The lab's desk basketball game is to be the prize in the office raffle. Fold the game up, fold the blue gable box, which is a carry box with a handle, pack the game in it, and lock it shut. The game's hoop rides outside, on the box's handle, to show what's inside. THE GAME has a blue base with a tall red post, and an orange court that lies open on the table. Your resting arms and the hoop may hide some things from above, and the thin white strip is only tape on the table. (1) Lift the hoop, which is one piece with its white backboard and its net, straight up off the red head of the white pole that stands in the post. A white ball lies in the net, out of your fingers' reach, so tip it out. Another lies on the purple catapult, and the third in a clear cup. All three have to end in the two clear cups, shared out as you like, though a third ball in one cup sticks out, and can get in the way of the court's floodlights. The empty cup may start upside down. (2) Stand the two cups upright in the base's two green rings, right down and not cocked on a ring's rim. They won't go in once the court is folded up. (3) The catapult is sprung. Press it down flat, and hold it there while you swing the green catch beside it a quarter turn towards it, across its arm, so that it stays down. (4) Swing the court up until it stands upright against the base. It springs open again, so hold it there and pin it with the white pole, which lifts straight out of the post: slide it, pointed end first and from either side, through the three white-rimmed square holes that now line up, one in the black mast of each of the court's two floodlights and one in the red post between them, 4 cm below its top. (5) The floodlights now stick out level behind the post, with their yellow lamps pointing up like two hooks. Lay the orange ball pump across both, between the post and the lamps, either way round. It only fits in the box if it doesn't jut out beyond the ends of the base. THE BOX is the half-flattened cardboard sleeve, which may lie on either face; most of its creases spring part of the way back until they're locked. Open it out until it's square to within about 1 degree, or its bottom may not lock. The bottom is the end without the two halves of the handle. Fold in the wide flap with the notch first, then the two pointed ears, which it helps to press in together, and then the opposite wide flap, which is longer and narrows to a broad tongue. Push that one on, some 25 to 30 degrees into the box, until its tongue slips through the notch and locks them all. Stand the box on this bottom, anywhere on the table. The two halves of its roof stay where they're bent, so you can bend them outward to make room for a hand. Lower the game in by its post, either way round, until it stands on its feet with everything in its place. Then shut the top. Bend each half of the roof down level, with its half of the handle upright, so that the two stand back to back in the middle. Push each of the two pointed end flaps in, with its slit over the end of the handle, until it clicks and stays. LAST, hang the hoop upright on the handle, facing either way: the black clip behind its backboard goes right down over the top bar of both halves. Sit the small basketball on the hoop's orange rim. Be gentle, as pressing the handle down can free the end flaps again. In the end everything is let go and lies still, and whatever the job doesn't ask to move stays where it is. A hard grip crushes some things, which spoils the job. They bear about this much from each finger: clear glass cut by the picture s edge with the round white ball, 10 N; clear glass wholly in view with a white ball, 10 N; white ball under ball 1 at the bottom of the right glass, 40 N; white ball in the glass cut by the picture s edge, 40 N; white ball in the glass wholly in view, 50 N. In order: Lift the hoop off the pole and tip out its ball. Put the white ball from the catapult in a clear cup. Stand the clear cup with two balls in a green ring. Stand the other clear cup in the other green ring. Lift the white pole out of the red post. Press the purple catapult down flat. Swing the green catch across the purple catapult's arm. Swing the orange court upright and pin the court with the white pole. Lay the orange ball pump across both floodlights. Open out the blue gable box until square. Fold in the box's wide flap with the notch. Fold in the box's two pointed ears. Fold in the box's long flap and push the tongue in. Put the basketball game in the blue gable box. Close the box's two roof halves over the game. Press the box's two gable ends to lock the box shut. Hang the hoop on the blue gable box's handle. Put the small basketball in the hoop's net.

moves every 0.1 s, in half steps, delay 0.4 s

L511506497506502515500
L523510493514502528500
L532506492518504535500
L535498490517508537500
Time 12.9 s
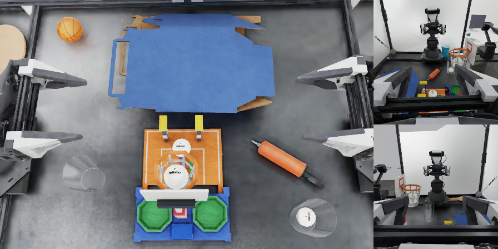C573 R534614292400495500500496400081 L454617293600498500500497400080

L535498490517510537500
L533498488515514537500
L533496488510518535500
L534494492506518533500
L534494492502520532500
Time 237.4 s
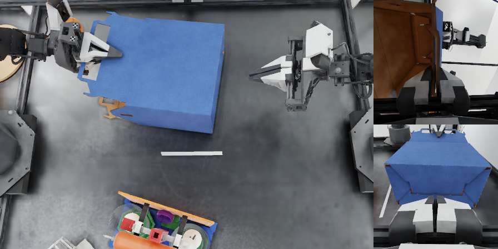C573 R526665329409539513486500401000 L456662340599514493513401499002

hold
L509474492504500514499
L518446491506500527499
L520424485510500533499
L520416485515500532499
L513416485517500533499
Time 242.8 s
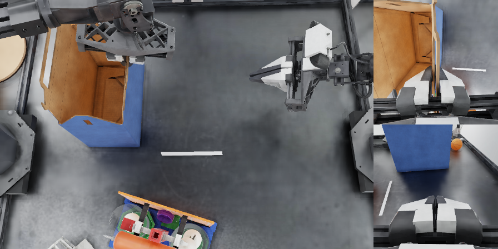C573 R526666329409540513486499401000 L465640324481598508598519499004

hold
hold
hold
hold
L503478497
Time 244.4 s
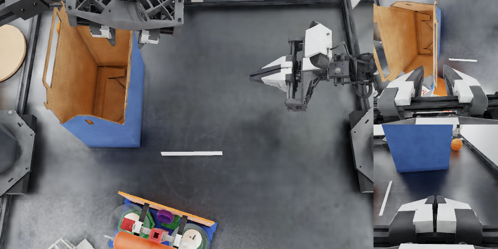C573 R526666329409540513486499401000 L470617319481598508598519500035

L504500438
L503504440501508498500
L504508436501510496500
L505510420501514496500
L502504437501512496500
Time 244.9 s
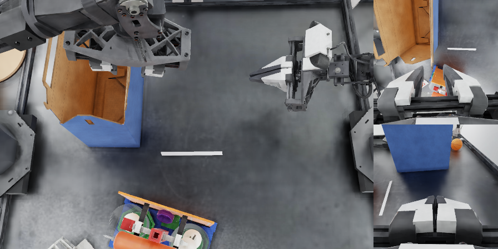C573 R526666329409540513486499401000 L472615305482598509598518498035

L500502441502512494505
L502506437501510492505
L504508423501514490500
L501504439502512494500
L500504441502510494500
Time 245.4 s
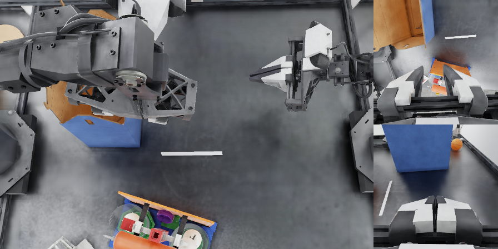C573 R526666329409540513486499401000 L474618291484598512598517491036

L505506439501510492500
L508510425501512490500
L505510441500510494500
L507516439500510494505
L510520436500508494505
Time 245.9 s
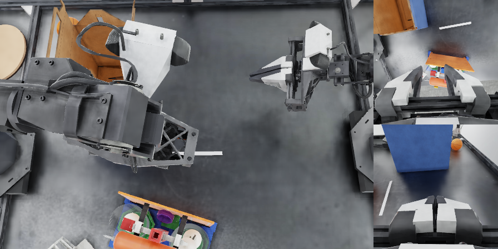C573 R526666329409540513486499401000 L476619276492599514598511483039

L512524424499510491500
L506518443500508494500
L508526450500506494500
L509540446499506496500
L507542452499506497500
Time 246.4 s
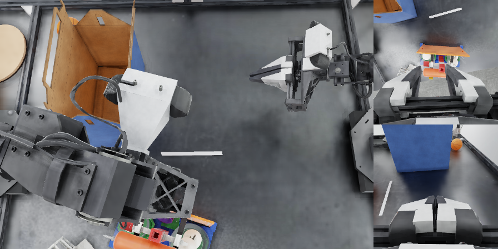C573 R526666329409540513486499401000 L478622261500599514597504475044

L501554458
L499560470500502500500
L497564476
L497556482
L496548488
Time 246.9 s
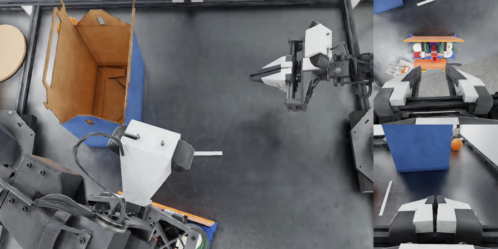C573 R526666329409540513486499401000 L480627250506599513596498471044

L494542492
L496536494
L494532494
L495528496
L493526496
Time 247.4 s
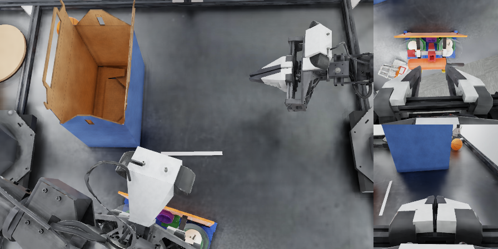C573 R526666329409540513486499401000 L480637247506599513596498471044

L494526494
L494526494
L495520496
L494514498
L494510500
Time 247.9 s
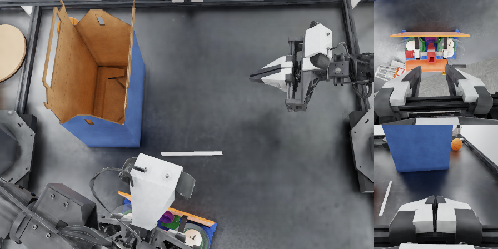C573 R526666329409540513486499401000 L480641246506599513596498471044

L494510500
L496510501
L494510500
L494506500
L496504499
hold
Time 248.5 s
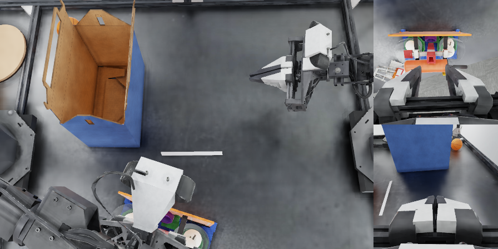C573 R526666329409540513486499401000 L480643246506599513596498471044

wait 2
L501516504
L503528505
L503538505
L504534508
L503526509
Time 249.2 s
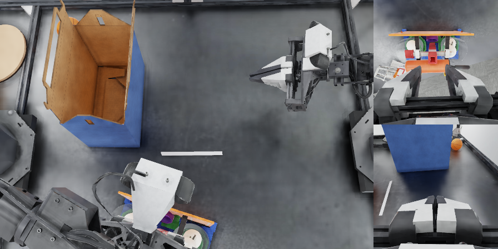C573 R526666329409540513486499401000 L479645246505599513596499471044

L503524509
L504520508
L505520510
L505520510
L507518511
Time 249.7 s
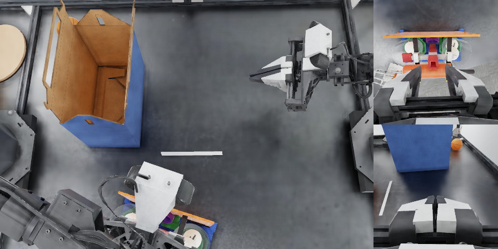C573 R526666329409540513486499401000 L479651246505599513595499470044

L505514510
L506508508
L504506508500498500491
L504504508500498500491
L502502507500498500495
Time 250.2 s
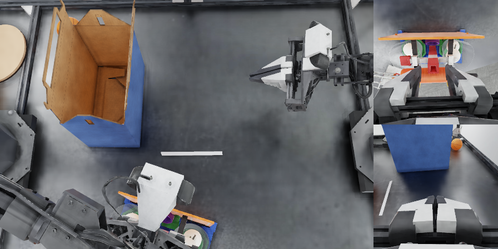C573 R526666329409540513486499401000 L479654246505599513595499470044

L504502508
L504500508
L504500508
L501502503500500500488
L500500500500500500488
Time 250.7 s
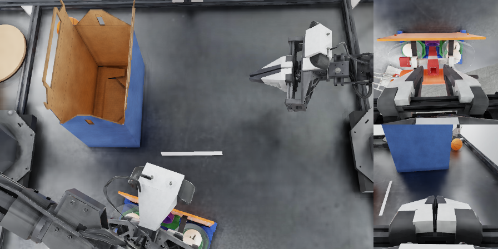C573 R526666329409540513486499401000 L479655246505599513595499470036

L498500499502500501492
hold
hold
hold
hold
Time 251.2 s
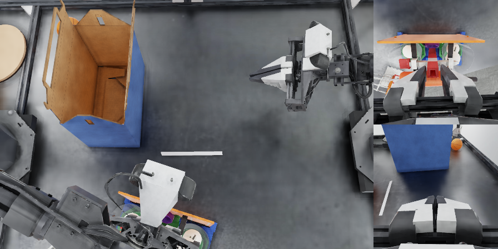C573 R526666329409540513486499401000 L480655247505599513596499471024

L501500498500502500488
L501500498500502500488
L503500499500500500492
L501500498500500500492
L501500498500502500492
L503500499500500500481
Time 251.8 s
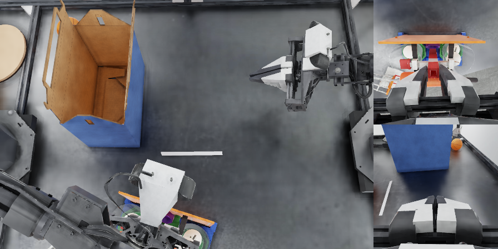C573 R526666329409540513486499401000 L480655248505599513596499471020

L501500498
hold
hold
hold
hold
hold
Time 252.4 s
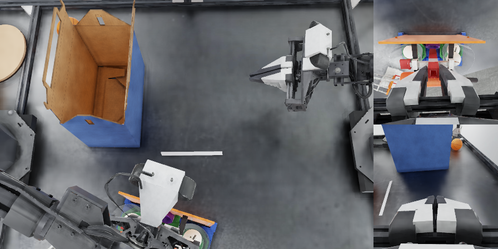C573 R526666329409540513486499401000 L480655248505599514596500471020

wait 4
L500480500
L500462500
L495442503499508497490
L490430505499514497490
L479414512497526497490
L474394517496536492490
L467386523494540492490
L465388524496542492490
L464390526496540492490
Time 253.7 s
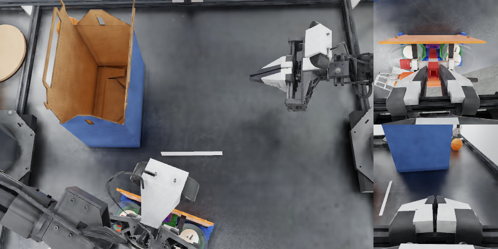C573 R526666329409540513486499401000 L478650248502599515593504463020

L464392526496540492490
L463394528496540492490
L463396528496542492490
L465400531496540492490
L463404530496540492490
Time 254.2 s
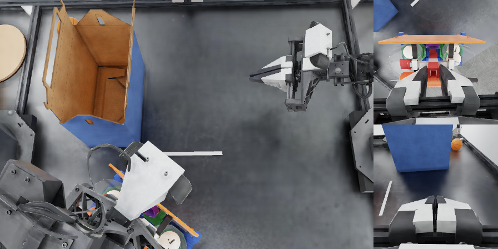C573 R526666329409540513486499401000 L471632252506599512575503434020

L463408530496540494490
L463412530496540494490
L460416531496540494490
L461418529496540494490
L461422529496540494490
